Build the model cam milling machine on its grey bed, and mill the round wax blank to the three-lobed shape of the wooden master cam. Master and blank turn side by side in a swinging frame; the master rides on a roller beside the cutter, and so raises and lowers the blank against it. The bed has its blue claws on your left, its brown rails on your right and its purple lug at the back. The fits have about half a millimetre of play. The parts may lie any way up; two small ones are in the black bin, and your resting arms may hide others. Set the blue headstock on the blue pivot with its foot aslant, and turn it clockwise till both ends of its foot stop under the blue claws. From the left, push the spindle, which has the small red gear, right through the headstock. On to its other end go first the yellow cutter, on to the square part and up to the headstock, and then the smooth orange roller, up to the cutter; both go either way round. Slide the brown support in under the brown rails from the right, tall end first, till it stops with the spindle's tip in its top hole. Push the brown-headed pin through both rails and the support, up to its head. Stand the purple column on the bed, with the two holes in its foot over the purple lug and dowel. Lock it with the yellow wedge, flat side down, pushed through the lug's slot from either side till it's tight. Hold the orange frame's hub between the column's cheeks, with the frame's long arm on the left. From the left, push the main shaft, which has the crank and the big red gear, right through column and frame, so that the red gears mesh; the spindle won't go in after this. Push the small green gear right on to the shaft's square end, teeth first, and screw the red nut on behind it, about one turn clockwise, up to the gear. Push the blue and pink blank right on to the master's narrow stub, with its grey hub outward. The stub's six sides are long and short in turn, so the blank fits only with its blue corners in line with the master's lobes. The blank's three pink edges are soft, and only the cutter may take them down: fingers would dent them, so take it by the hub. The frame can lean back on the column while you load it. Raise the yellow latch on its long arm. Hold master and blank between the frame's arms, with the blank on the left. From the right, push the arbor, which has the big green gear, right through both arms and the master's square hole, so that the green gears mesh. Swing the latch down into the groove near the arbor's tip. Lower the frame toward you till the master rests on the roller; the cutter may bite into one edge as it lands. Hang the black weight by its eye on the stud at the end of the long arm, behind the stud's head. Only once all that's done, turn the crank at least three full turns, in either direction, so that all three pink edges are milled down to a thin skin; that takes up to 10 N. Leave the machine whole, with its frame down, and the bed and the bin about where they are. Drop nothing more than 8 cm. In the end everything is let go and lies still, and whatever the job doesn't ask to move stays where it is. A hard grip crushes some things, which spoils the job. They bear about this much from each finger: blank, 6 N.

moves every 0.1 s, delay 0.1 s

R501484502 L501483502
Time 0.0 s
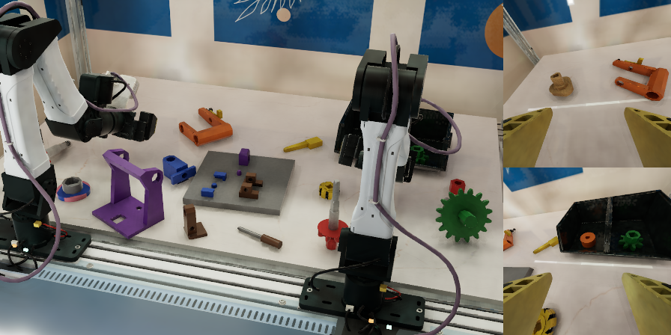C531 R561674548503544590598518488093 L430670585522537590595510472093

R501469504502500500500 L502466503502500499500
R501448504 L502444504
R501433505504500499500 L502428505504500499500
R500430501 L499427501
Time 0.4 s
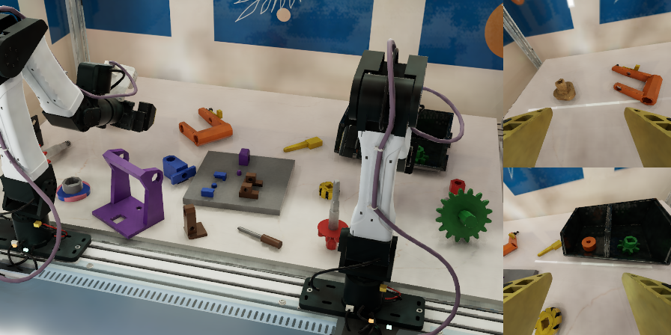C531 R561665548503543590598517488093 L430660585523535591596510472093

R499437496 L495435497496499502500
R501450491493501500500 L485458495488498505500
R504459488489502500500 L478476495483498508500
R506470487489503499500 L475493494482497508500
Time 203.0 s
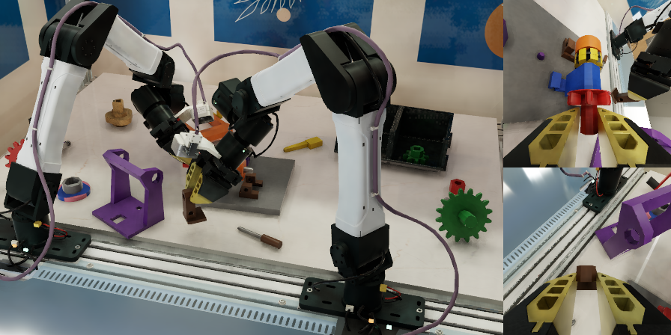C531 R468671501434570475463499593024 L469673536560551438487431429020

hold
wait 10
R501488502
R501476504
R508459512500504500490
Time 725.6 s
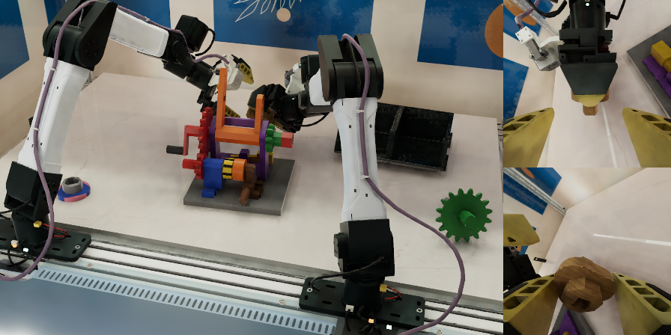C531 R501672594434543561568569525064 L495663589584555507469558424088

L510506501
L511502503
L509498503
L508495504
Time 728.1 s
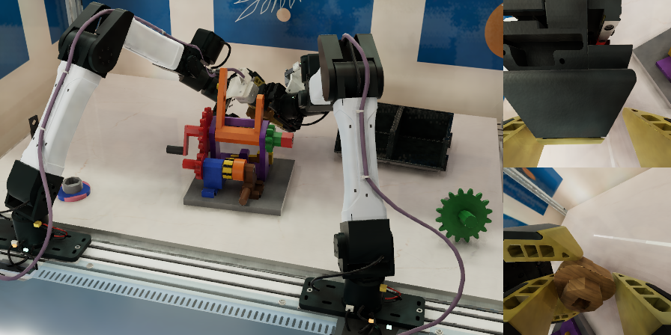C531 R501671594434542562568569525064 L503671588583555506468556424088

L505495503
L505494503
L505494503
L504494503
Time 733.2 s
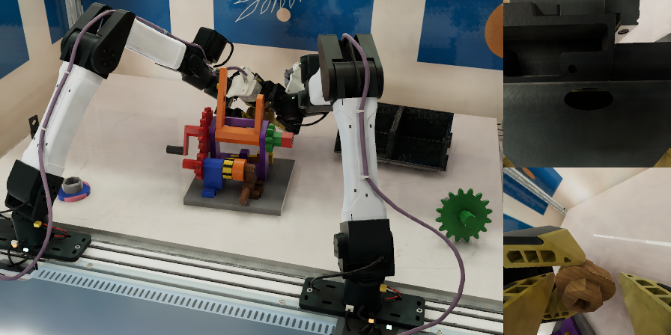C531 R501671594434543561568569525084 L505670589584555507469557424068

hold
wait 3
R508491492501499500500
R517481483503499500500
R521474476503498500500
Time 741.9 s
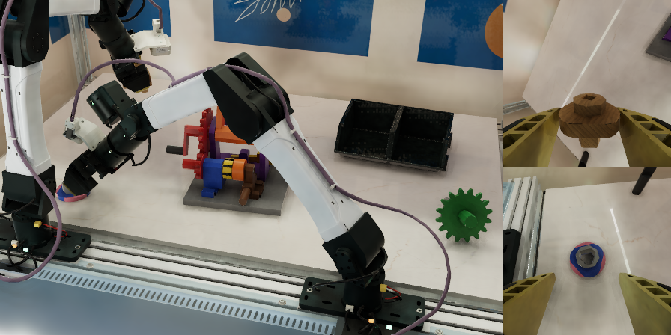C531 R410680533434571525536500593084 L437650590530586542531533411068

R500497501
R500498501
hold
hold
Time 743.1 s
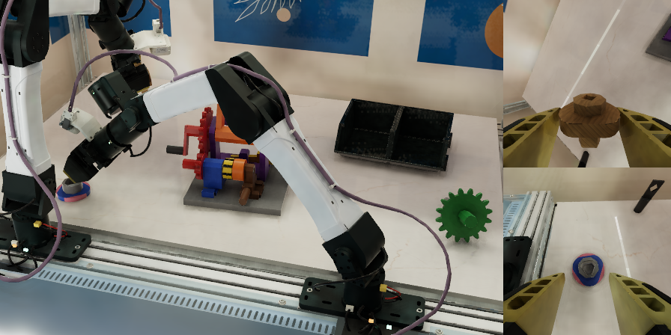C531 R407674534428566520526500597058 L437650590530586542531533411068

R509520502498490495500
R509518502498491495500
R509517502498492495500
R508517501498492494500
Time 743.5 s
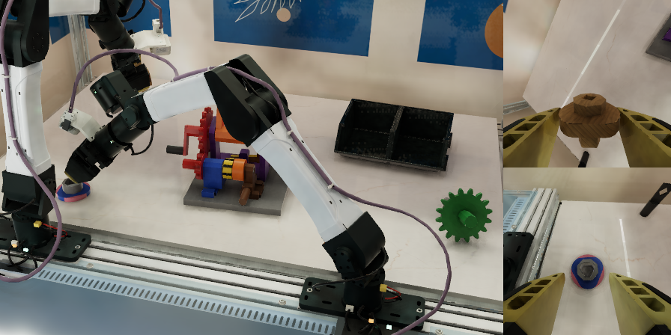C531 R406675535426566515519499598058 L437650590530586542531533411068

R507518498498493494500
R506520497498494494500
R509520497497495494500
R509519498497497494500
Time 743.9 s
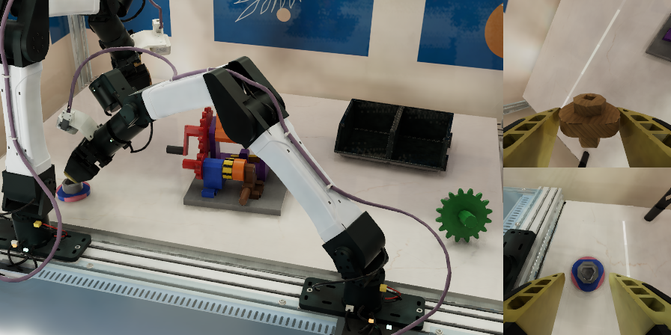C531 R405676535426566511513498599058 L437650590530586542531533411068

R510518499497498494500
R510517500498498495500
R509516500498499495500
R509517500498499495500
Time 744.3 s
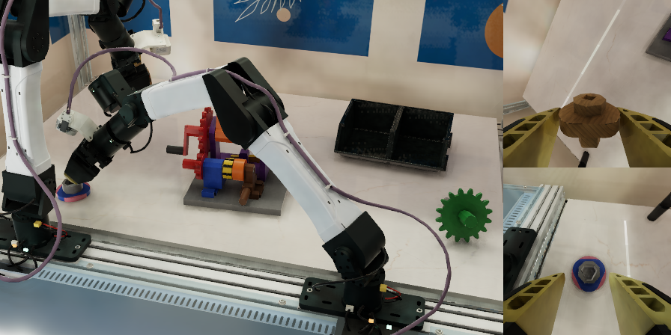C531 R405676534426567510512498599058 L437650590530586542531533411068

R509515500498499495500
R507511501498500496500
R505505501
hold
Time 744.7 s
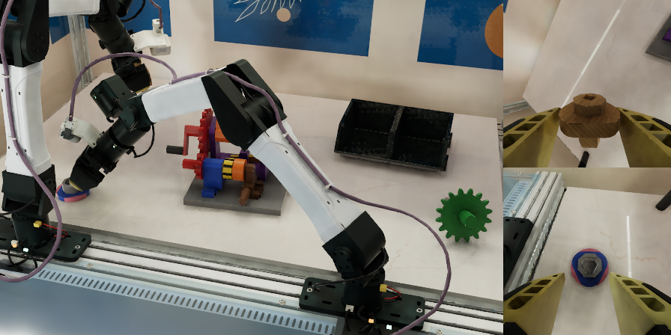C531 R408681534430571508511500599058 L437650590530586542531533411068

R499497500
R499497500
R499497500
R499497500
R499497500
R499497500
R499497500
R499497500
R499497500
R499497500
R499498500
R499498500
R499498500
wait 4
R498502500
R496504501
R494507503
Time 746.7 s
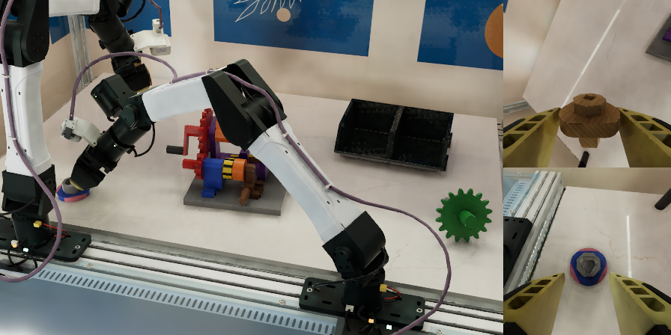C531 R407679535429570508511499599058 L437650590530586542531533411068

R493513503
R494522502
R497527500498501497500
R499524499498501497500
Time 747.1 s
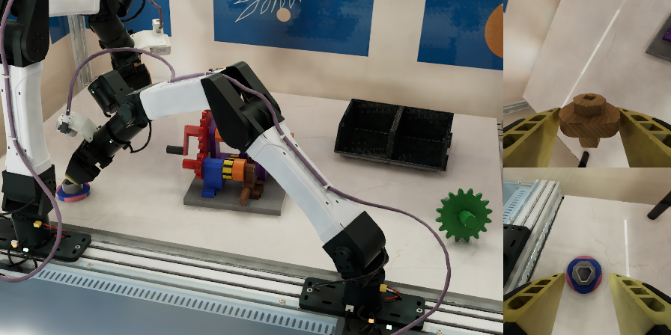C531 R405679537428569509511498599058 L437650590530586542531533411068

R499518498498501498500
R499515499
R498514499
R498515499
R498514499
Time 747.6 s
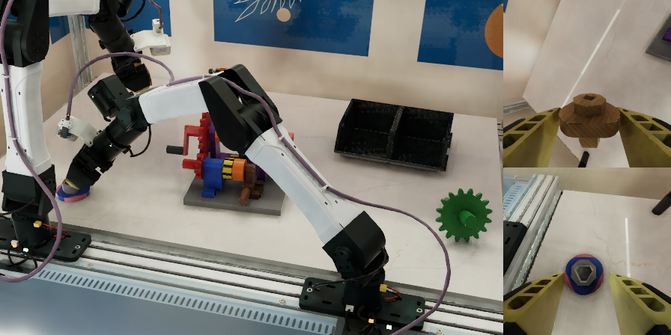C531 R405681537428569509511499599058 L437650590530586542531533411068

R498514499
R497514499
R497514499
R498513498
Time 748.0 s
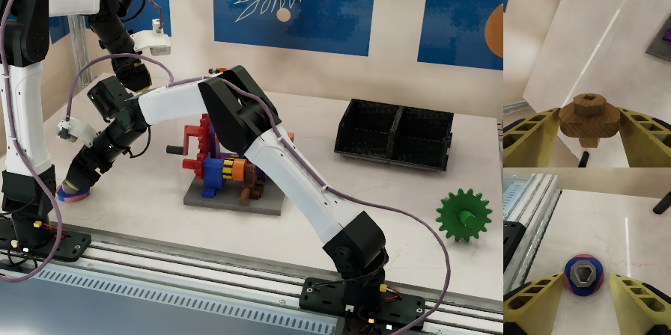C531 R405682537428569509511499599058 L437650590530586542531533411068

R497509498
R496508499
R495509499
R495511498
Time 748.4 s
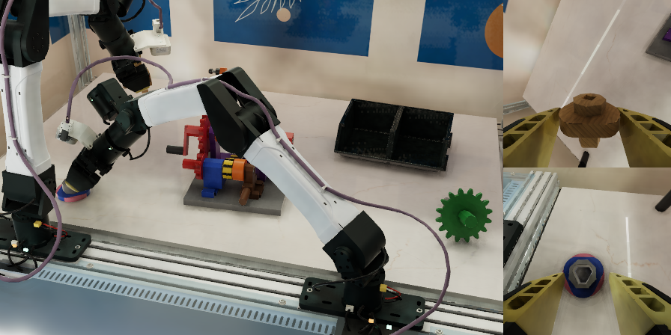C531 R404683537428569509511499599058 L437650590530586542531533411068

R495512497
R496511497
R496509498
R497508498
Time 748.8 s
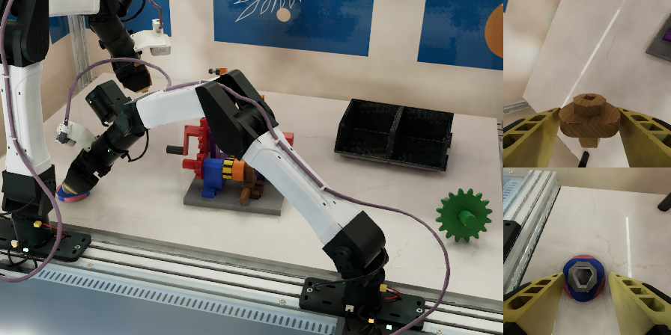C531 R403684537428569508511500599058 L437650590530586542531533411068

R498507498
R499508498
R499509498
R499508498
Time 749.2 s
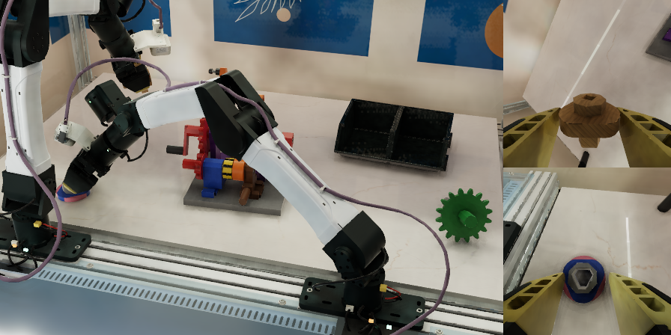C531 R403684537428569508511500599058 L437650590530586542531533411068

R499506499
R500503501
R500500502
R501499503
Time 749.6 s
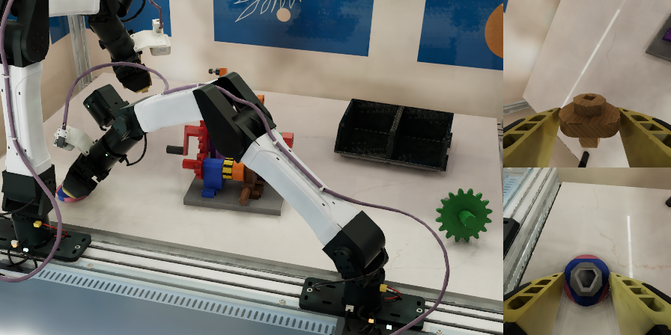C531 R403686536429570508511501599058 L437650590530586542531533411068

R500499502
R500499502
hold
hold
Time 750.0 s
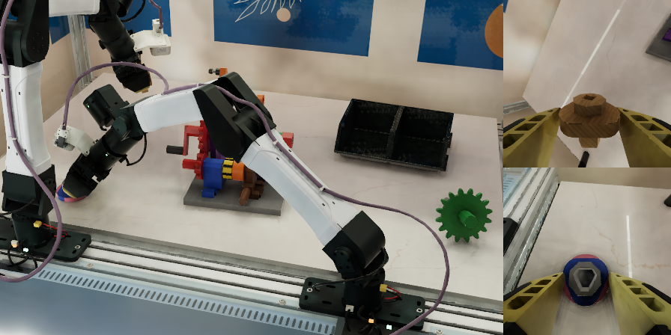C531 R403686536429570508512500599058 L437650590530586542531533411068

R500499500500500500484
R500500500500500500484
R500500500500500500492
hold
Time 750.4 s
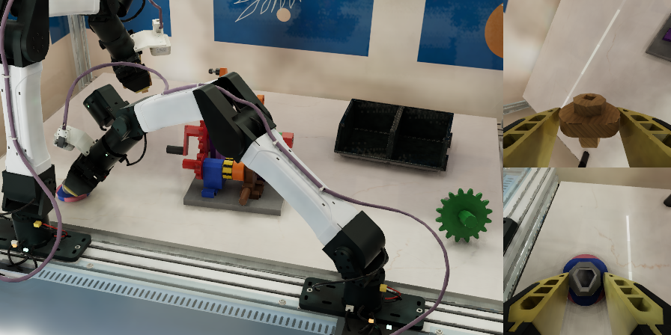C531 R403686536429570508512500599043 L437650590530586542531533411068

hold
hold
R500500500500500500494
R500500501500500500494
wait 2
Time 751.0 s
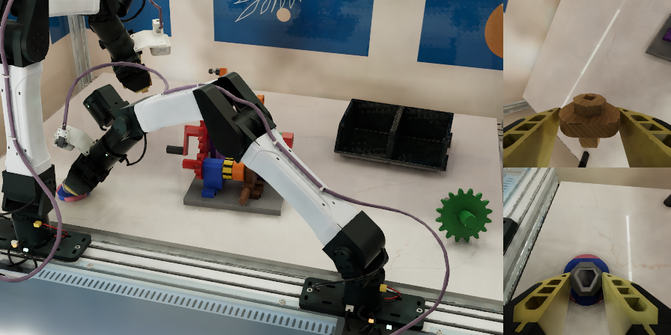C531 R403686536429570508512500599038 L437650590530586542531533411068

R499476502502500503500
R498452503504500505500
R498452502503500504500
R499453501503500503500
R501462499501500502500
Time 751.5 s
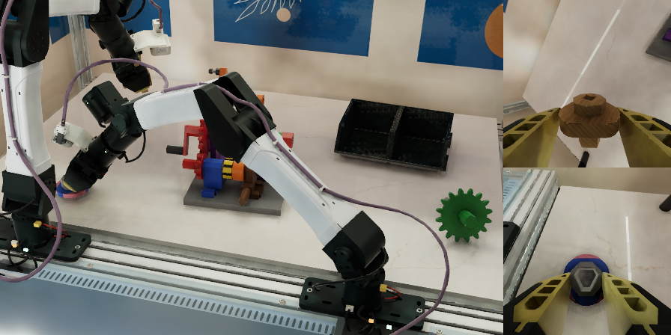C531 R402682537428569509512499599038 L437650590530586542531533411068

R504473497
R504478497500500500500
R503480497500500500500
R503482497499500499500
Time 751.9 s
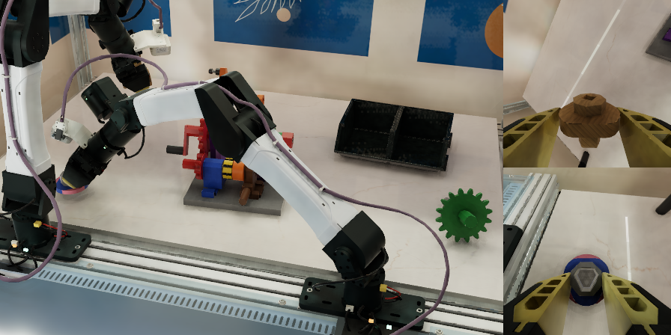C531 R402682537429570509512500599038 L437650590530586542531533411068

R502481498
R501481498
R502486498
R503489497
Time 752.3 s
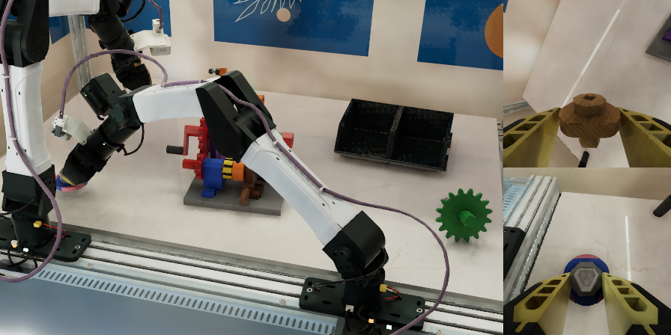C531 R402680537429570509512500599038 L437650590530586542531533411068

R503488497
R502488497
R502487498
R501486499
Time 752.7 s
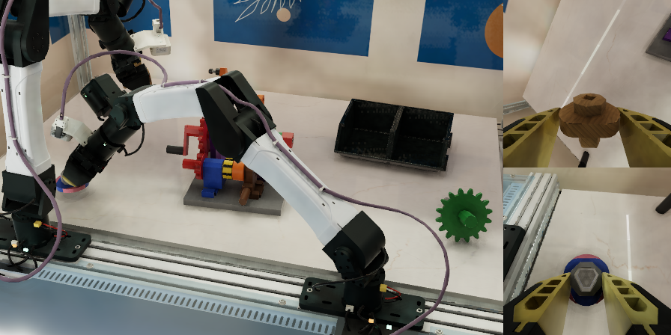C531 R403681536431572508512501599038 L437650590530586542531533411068

R500486499
R499485500
R498485501502500503500
R498486501502500502500
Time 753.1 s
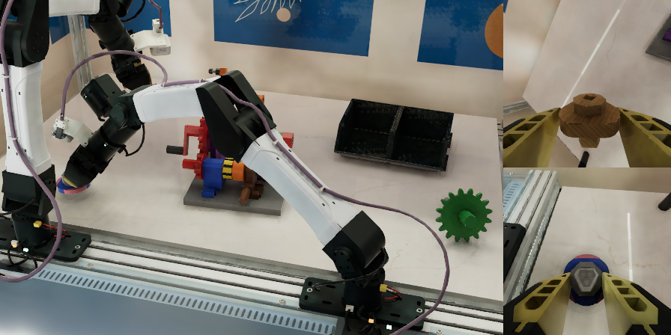C531 R403680536431572508512501599038 L437650590530586542531533411068

R499490501
R499497500
R499502500
R500503500
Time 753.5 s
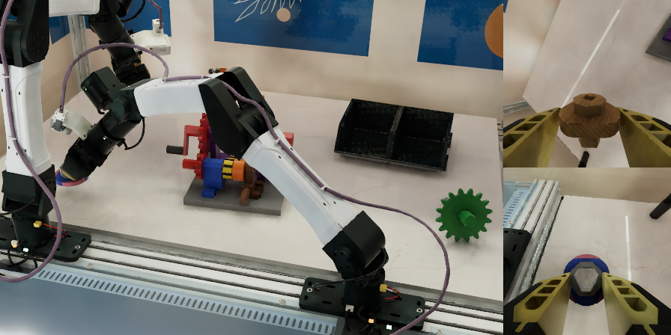C531 R403677536430570509512500599038 L437650590530586542531533411068

R500503500
R500503500
R500503500
R499503500
R500503500
R499503499
R499503499
R499503499
R500503500
R500503501
R500503501
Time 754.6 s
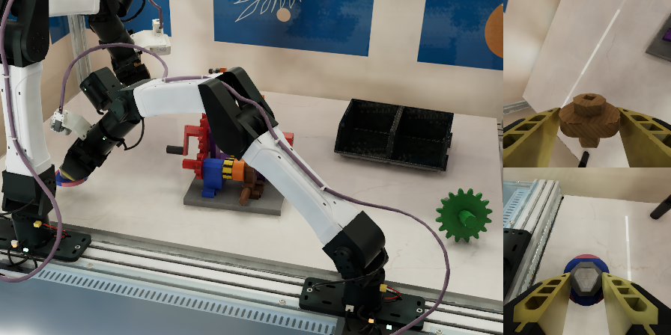C531 R403677536430571509512500599038 L437650590530586542531533411068

R503488500504499500500
R506473500509497501500
R507466499511497501500
R509457499515496500500
R509454501519496499500
R513457500522496496500
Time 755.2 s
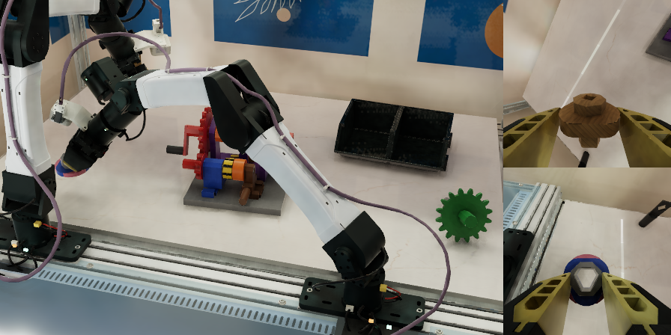C531 R404669537429569514511490599038 L437650590530586542531533411068

R517461500524497493500
R520462501525497491500 L511491495498499496490
R522462502526497490500 L522483490497499493490
R525462501526498489500 L528480480492495490490
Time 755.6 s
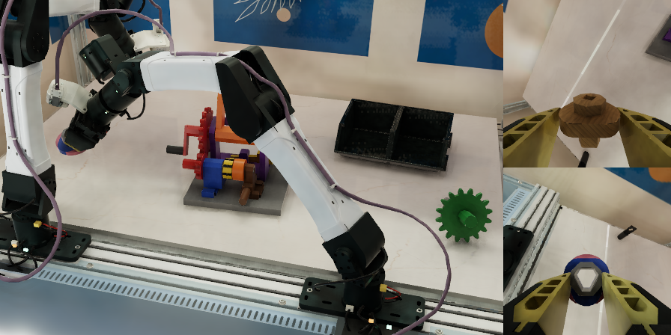C531 R407656537431567527506468595038 L438650590530586542532532411068

R528463500525499488500 L532478470487492488490
R530463500525499487500 L529480461482488488490
R531464500525499487500 L525481455479485489490
R534466498524500485500 L521479451477483490490
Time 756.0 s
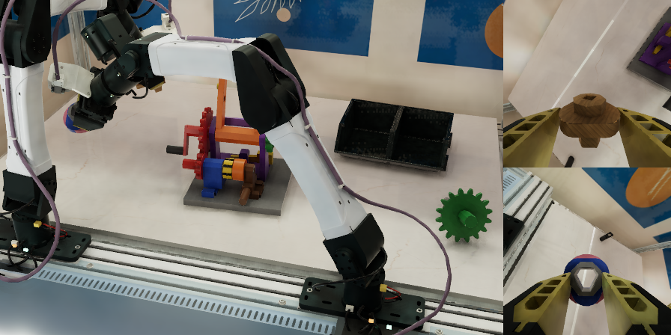C531 R414641536436563543500443582038 L447646583535587533542517411068

R536468497524500484500 L519477449477482490490
R537479491522499481500 L517476448477481491490
R538490486519498479500 L515476446477481493490
R536508479515497476500 L512481446478481494490
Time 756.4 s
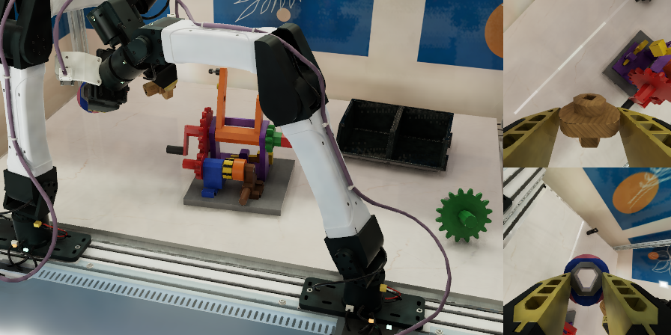C531 R422632534442561554491429570038 L453645573537591522554498416068

R534522475511496475500 L509487447478481496490
R527524481507497479500 L504490457482485497490
R528526481506497480500 L502500457481485499490
R530526481506497480500 L501508454480485501490
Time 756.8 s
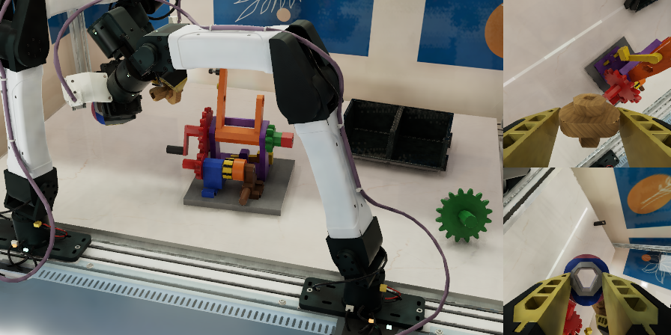C531 R430637526452566558472426561038 L457642562538592512567482428068

R529522482505497482500 L500510456481487501490
R526518483505497484500 L502510455481486501490
R525516486505497485500 L503511455481484501490
R527518486504497484500 L504513452481482502490
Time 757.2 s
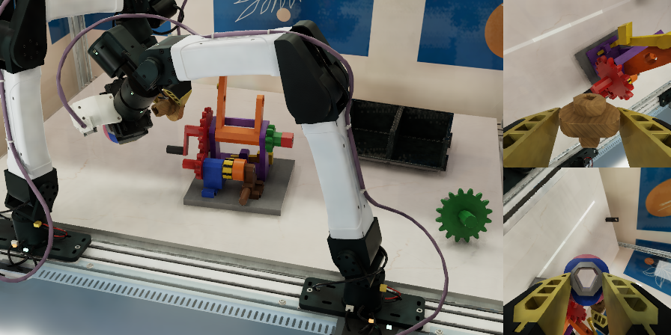C531 R436644520460571558458429557038 L459649551535594500576472441068

R527518486504497484500 L504513452481481502490
R527517488504497485500 L501510457483481503490
R526515490504497486500 L498507464485482503490
R524512492504498487500 L497504470487484503490
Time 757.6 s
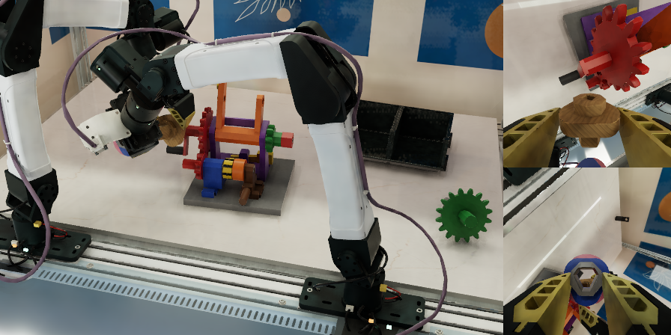C531 R441648515465573558448433553038 L459656539530595488585468459068

R519508495503499490500 L498499478491489501490
R519510495502499490500 L496498481493491502490
R519512495502499490500 L494497482494492503490
R520513494502499490500 L493498481494493503490
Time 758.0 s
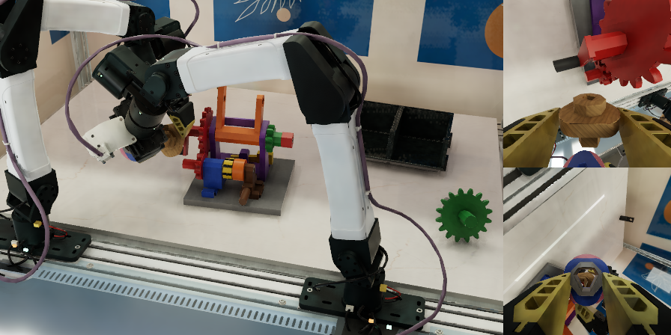C531 R443649514468574559444435551038 L458658535529595485590468470068

R519512494502499490500 L492499481494494503490
R517510495502500491500 L493498483495495503490
R515507500502500492500 L494496486496497502490
R515507504501500492500 L496494488497498501490
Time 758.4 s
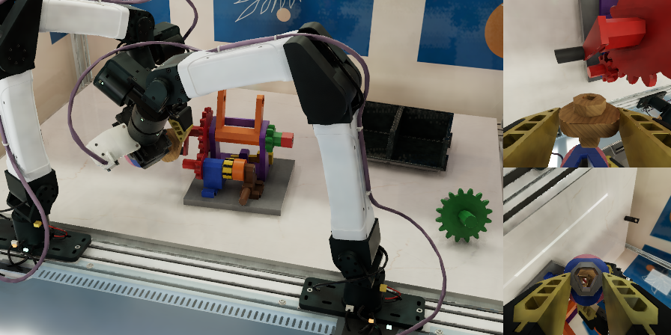C531 R445651513470575559441437550038 L457659533527595483592469475068

R515507507501501491500 L496494489
R514507507501501492500 L496494489
R513506506501501493500 L496494489
R511505506501501494500 L496495489
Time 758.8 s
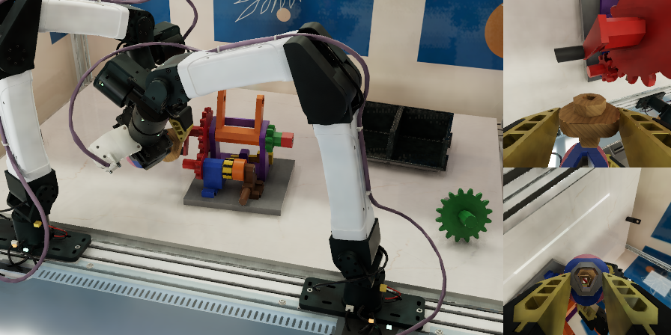C531 R445652512471575559438438549038 L458658533528595484592469476068

R511505506501502494500 L495497490497500502490
R511505506501502494500 L495500493497500502490
R511505506501502494500 L496501496
R509504506501502495500 L498501498
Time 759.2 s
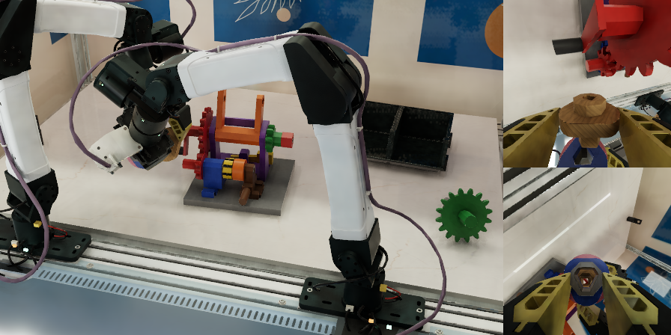C531 R446652513472576559437439548038 L457657531528594482592469477068

R507504505501502497500
R503503503
R501503501
R500503500
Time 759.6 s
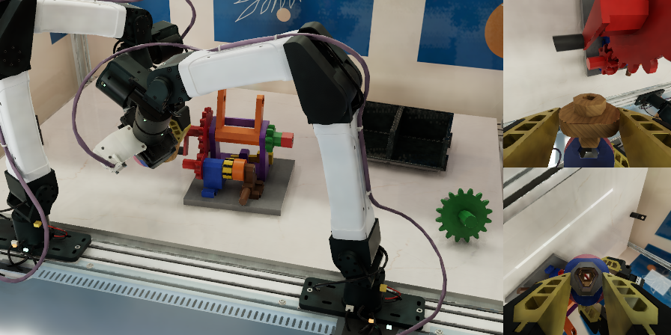C531 R448652514475576560436440549038 L456658530527594481592469477068

R500503500
R500503500
R500503500
R500503500
R500503500
R500503500
R500503500
R500503499
R500503499
R500503499
R500503499
R500503499
R500502499
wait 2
R501502502
R502501505498500500500
R503501507
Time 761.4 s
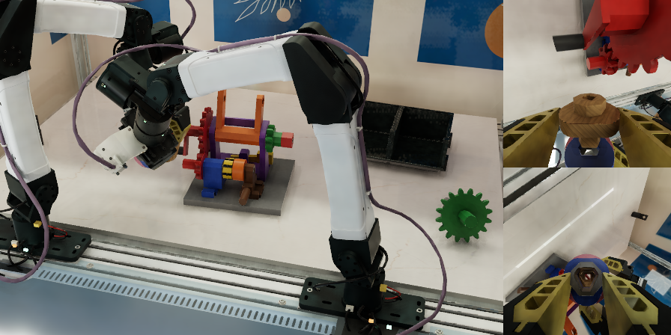C531 R449653514476576560436441549038 L456658530527594481592469477068

R502500506
R499499502
R497499499498498501500
R496499499498498502500
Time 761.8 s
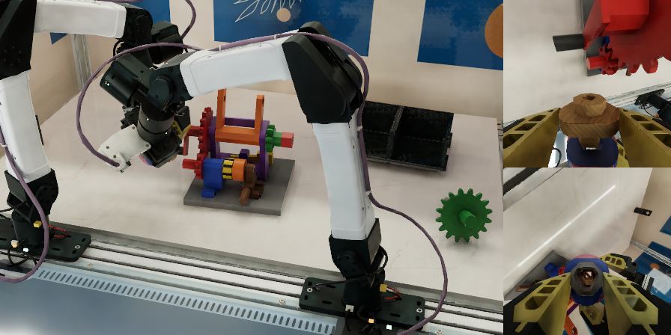C531 R450653517478576561436441550038 L456658530527594481592469477068

R496499499498498502500
R496499499498498502500
R496499499
R497498499
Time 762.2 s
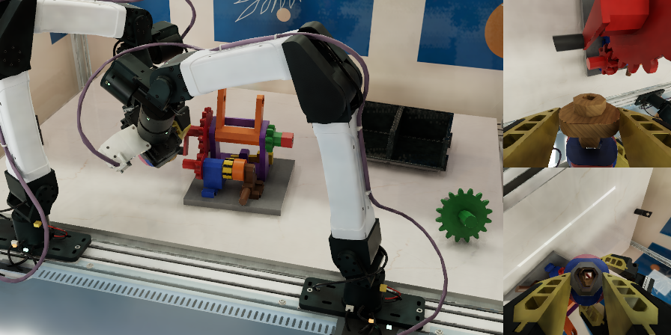C531 R450653516477577560436442550038 L456658530527594481592469477068

R497498500
R498498500
R498497501
R499497501
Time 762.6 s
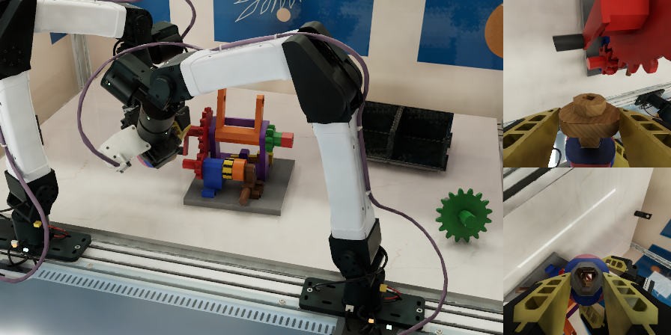C531 R450654516476577559436442550038 L456658530527594481592469477068

R499497501
R499497501
R499498501
R499498501
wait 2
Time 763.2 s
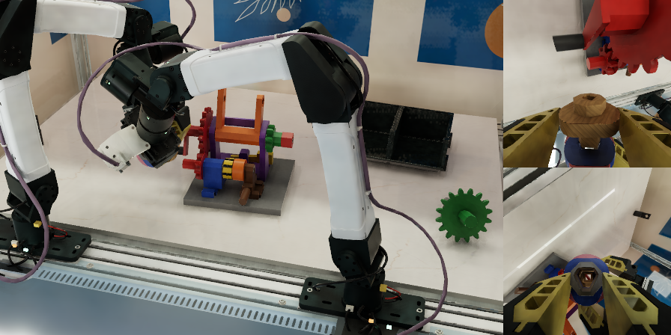C531 R449653516476577559436441550038 L456658530527594481592469477068

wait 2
R500499501
R500499502
R500499502
hold
R500500501
hold
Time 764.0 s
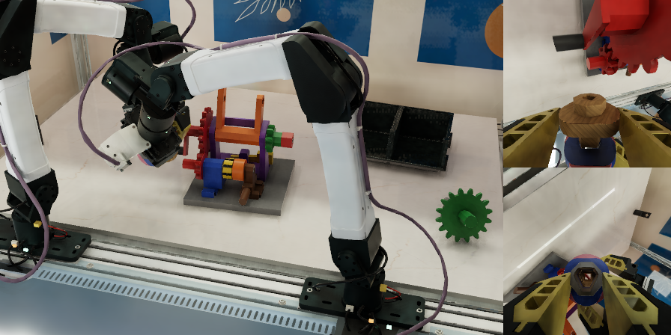C531 R450653517476577559436441550038 L456658530527594481592469477068

R500500501
R501500501
R501501502
R501501502
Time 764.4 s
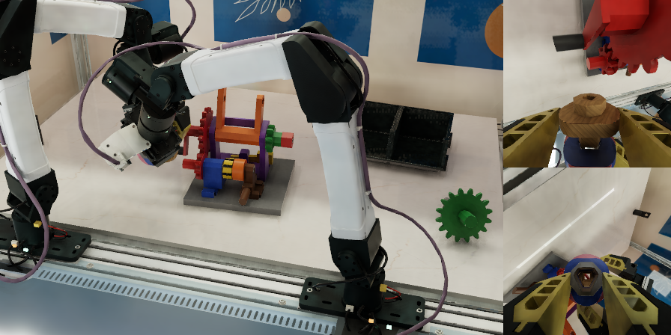C531 R450653517476577559436441550038 L456658530527594481592469477068

hold
R501502502
R502503503
R503504506
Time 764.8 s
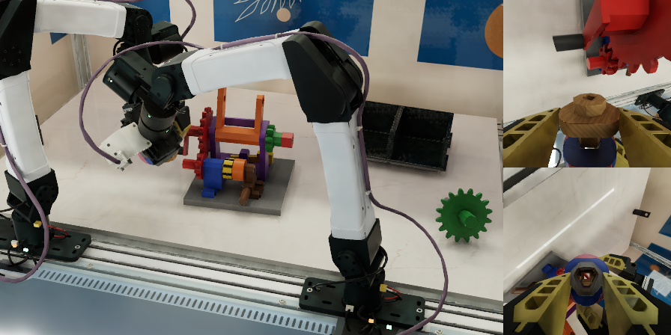C531 R450653518475577559436441550038 L456658530527594481592469477068

R504505507
R503505507
R503505508 L499500498
R504506510 L499500497
